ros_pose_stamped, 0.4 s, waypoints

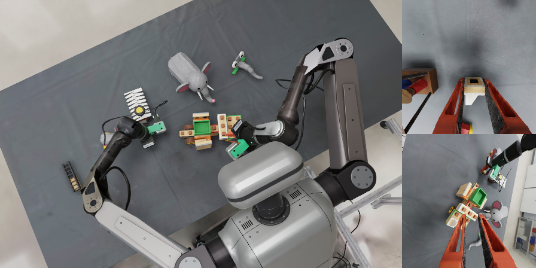R 279 -51 261, 38 43 -82, 85 19 49, 21. L 478 203 25, -2 -16 -99, -99 13 0, 31. Camera 151 139 1281, 18 -10 -98, -49 -87 0
right_pose: {position: {x: 0.2787, y: -0.0513, z: 0.2607}, orientation: {x: 0.564, y: 0.770, z: 0.298, w: 0.026}}
right_gripper: {position: 0.0211}
left_pose: {position: {x: 0.4784, y: 0.2027, z: 0.0248}, orientation: {x: 0.655, y: -0.751, z: 0.055, w: 0.060}}
left_gripper: {position: 0.0309}

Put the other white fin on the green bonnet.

right_pose: {position: {x: 0.3019, y: -0.0061, z: 0.2724}, orientation: {x: 0.486, y: 0.800, z: 0.345, w: 0.071}}
right_gripper: {position: 0.0209}
left_pose: {position: {x: 0.4784, y: 0.2031, z: 0.0592}, orientation: {x: 0.675, y: -0.733, z: 0.056, w: 0.066}}
left_gripper: {position: 0.0182}
